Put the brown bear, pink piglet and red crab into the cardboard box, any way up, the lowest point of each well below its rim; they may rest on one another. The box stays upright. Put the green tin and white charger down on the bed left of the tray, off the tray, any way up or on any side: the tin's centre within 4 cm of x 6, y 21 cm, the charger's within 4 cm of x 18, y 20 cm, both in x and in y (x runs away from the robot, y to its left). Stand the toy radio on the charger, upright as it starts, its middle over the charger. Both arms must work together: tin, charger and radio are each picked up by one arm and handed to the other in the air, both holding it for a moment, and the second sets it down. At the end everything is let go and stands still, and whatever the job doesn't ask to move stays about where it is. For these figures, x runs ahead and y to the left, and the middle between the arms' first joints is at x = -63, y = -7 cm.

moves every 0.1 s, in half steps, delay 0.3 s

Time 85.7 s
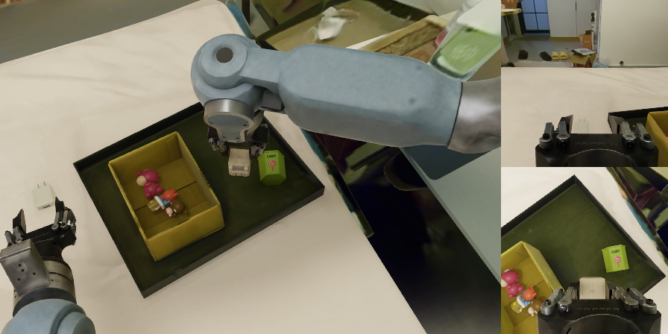C557 R490687377500596527600502493035e575606329 L412688356464541584592499540055e430657203

R467482495506486502490 L583492502506506499505
R479488496503490499490e490482501 L550498500503504499505
R477492495503490499490e490484501 L549496499503502499500
R475490498504488501490 L559492498504502501500
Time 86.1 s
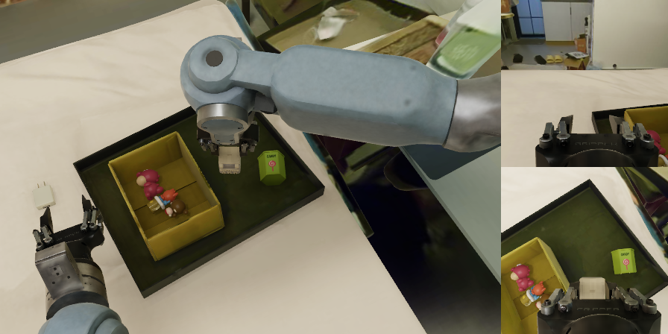C557 R486685376498595530600502500035e573604329 L423686356465538586592498538056e433660202

R470490495506486502490 L582492499506506499500
R481494497504492501490 L549496499
R480496494503490499490 L548496500
R474496495504488501490 L559494501503502502500
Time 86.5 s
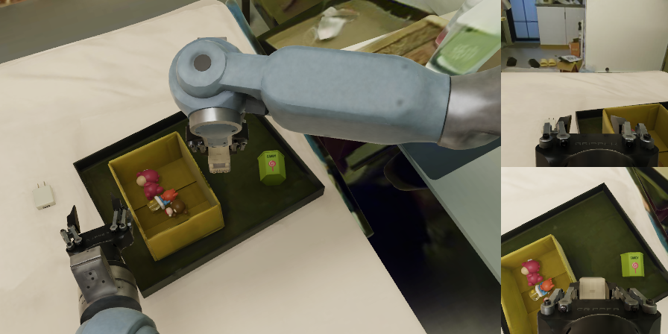C557 R482683376496595532600502507035e571602329 L433685356467536587593498537059e436663203

R469496496504486501490 L582494503504506501500
R482498495502490501490 L548500500
R482498498504492501490 L545498508503502499500
R477498499504488501490 L558498514
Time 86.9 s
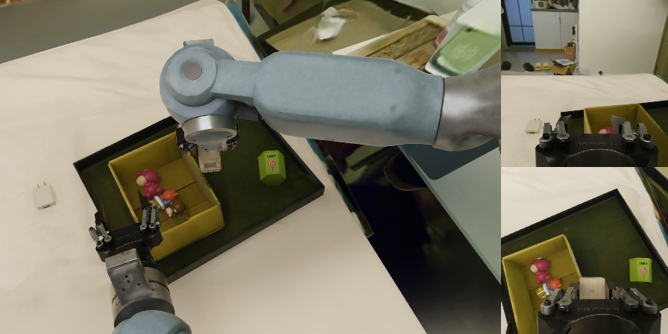C557 R477682375494594534599501515035e570601328 L444683356468534588594497535059e439665204

R469500492504486501490 L572500518503502499500
R481498497504492501490 L544500512
R483500496503494499490 L530502513
R482500498502492501490 L528500516502502501500
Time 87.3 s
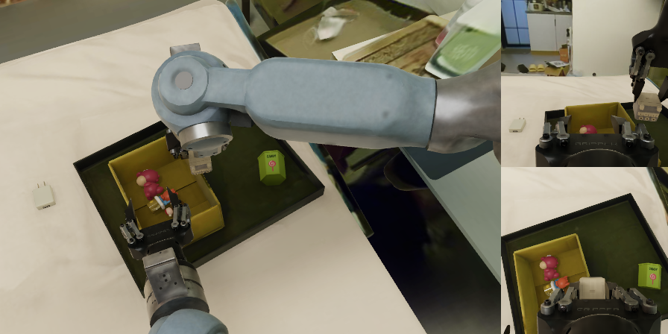C557 R472682374490593536597501524035e568601328 L458682358469532590594496533059e445668208

R482498498502492501490 L532500516
R490498501e493488500 L524504511
R488498497503496499490 L519502510
R489498498 L513502509
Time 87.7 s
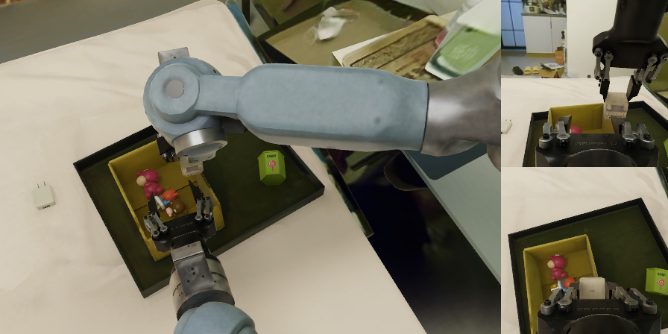C557 R470682374489592537596501528035e566601328 L463682361470531590595496532059e448670211

R491500499502496501490 L512500508
R491500499 L513502506
R494500498500496500490 L513502506500500500500
R494500498 L513502506
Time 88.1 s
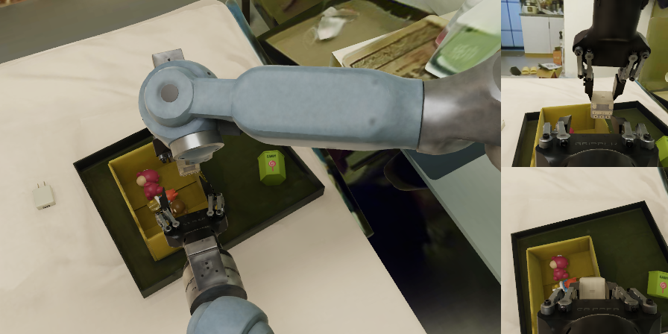C557 R468682374488592538595500530035e565600327 L467683363470531590595496532059e451671214

R493500500 L507500504
R496498499
hold
hold
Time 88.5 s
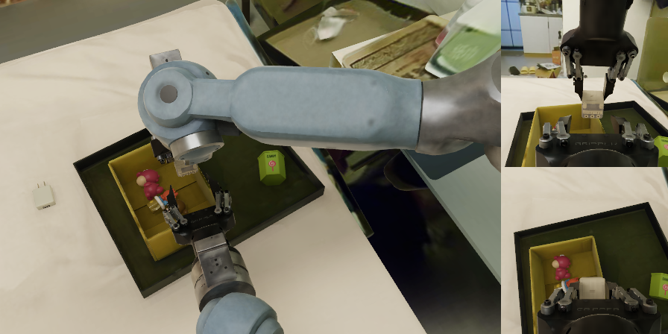C557 R467682374488592538595500532035e565600327 L470683364471531591595496532059e452671215

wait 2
L494504513
L492506523
L491504525
L493502517
L494502513
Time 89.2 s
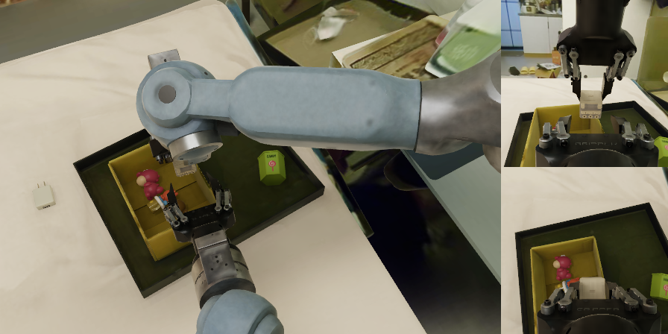C557 R467682373487592538595500532035e564599327 L469683365470531590595496532059e452671216

L496504514
L495504516
L495504516
L494504513
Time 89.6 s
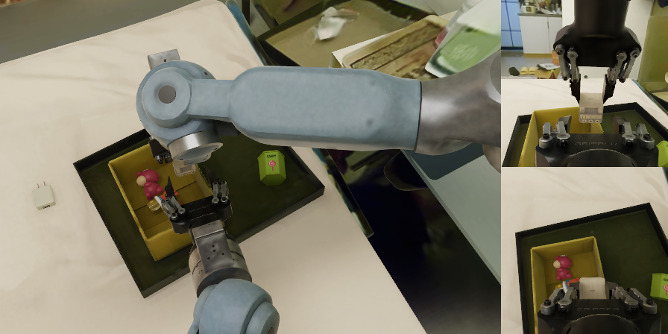C557 R467682373487592538595500532035e564599327 L468684369470531590595497532059e453671219

L496504509e490492508
L497502505501500498460e489494505
L496500502502500501460
L498502499500500500460
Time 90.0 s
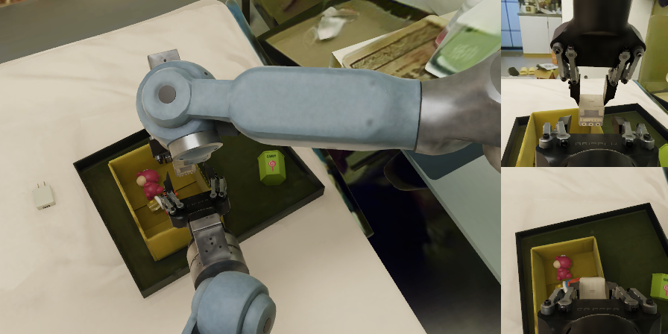C557 R467682373487592538595500532035e564599327 L467685371470531590595496532059e453670221

L500502500500502500466
L500502500500502500466
L498502499500500500466
hold
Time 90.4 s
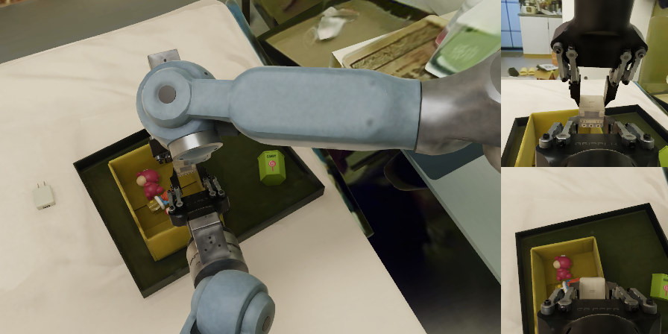C557 R467682374487592538595500532035e564599327 L467685372470530591595496532035e452670222

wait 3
R500500500502500501522
R500500500502500501522
R500502500500500500519
R500502500500500500506
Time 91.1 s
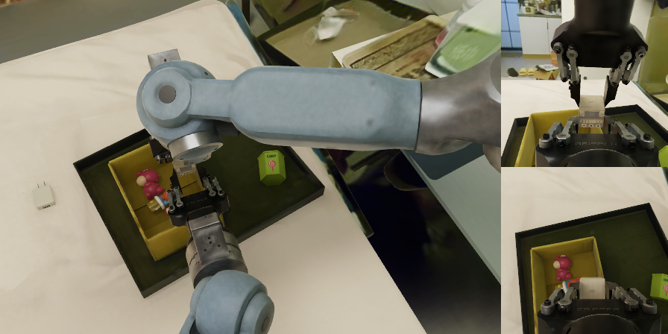C557 R467682374487592538595500532036e564599327 L467685372471530591595496532035e452670222

hold
hold
hold
R510476492501498498500
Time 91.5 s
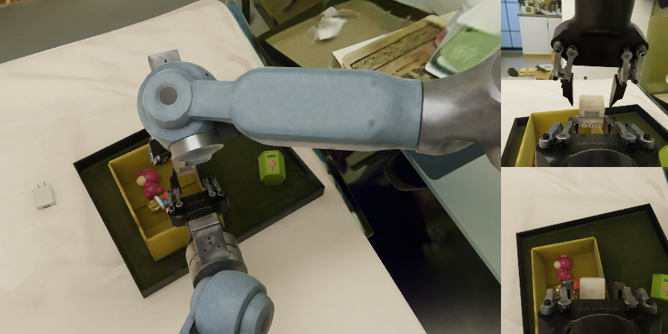C557 R467682373487591538595500532056e566598328 L467685372471530591595496532035e452670222

R520448484
R516444487502496501500
R528472501504484501500 L471502500498500499490
R549496516506474499500 L441506502494498498490
R555504522504476498500 L431502503494496501490
R541508515501476496500 L436500506496498499490
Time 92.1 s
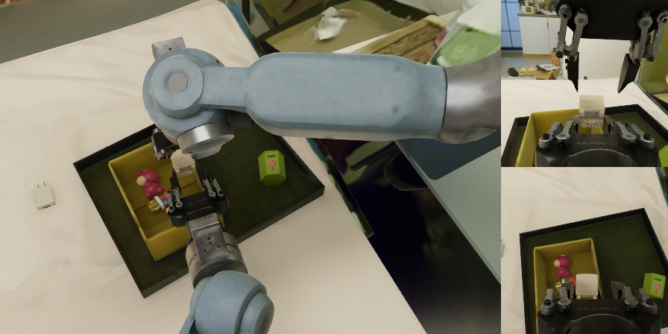C557 R470674371485591539593500536056e570595329 L466685372471531591595496532035e451669222

R529514510499472494500e535470501 L433506504494498498490
R530516513501478496500e529462500 L431502503494496501490
R533516519499478494506 L436502503494498501490
R527520513496472492506 L433504504494498498490
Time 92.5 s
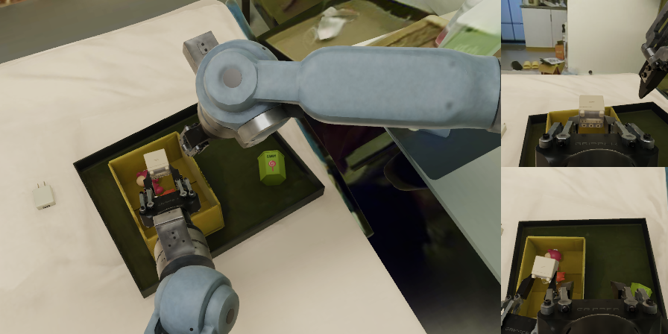C557 R478675375480591537585497553056e582593330 L454687372470535589594496533035e446667220

R527520518497478493505e493424493 L431502503496496499490
R530516524500478493505 L435504505494496501490
R529520521498474492500 L432510506493498500490
R532520521498478492500e468438484 L433506504494498498490
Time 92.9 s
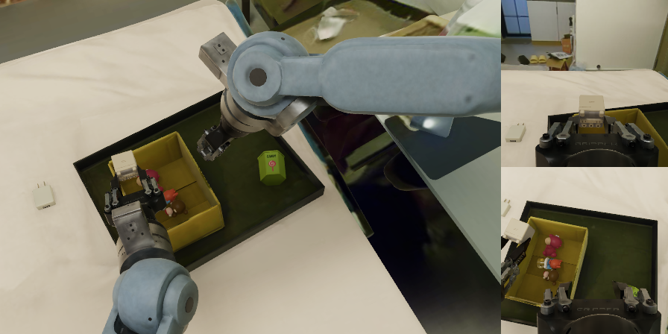C557 R483680376476592530573497568061e585585330 L440688372468539587593497536035e441664220

R530518524501478491500 L430512504494496498490
R528522523500474493500 L433518507493498500490
R527522518497476493500 L436518506494498501490
R526520519497478493500e471484493 L436520506496496499490
